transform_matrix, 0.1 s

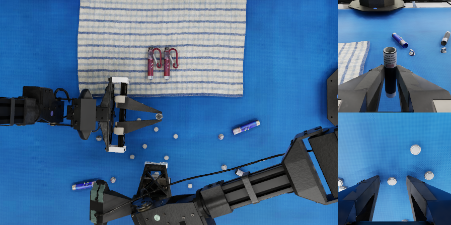R -199 9 12, 2 -2 -100, 100 -6 2, 27. L -31 5 68, -7 -100 -1, -100 7 0, 10. Camera -20 -14 860, 0 -1 -100, -2 -100 1
right matrix: 0.064 0.998 0.017 -0.199 0.998 -0.064 -0.016 0.009 -0.015 0.018 -1.000 0.012; gripper: 0.027
left matrix: -0.002 -0.998 -0.065 -0.031 -0.011 0.065 -0.998 0.005 1.000 -0.001 -0.011 0.068; gripper: 0.010

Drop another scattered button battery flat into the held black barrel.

right matrix: 0.064 0.998 0.015 -0.200 0.998 -0.064 -0.017 0.008 -0.016 0.016 -1.000 0.012; gripper: 0.003
left matrix: -0.002 -0.998 -0.066 -0.031 -0.011 0.066 -0.998 0.005 1.000 -0.001 -0.011 0.068; gripper: 0.000
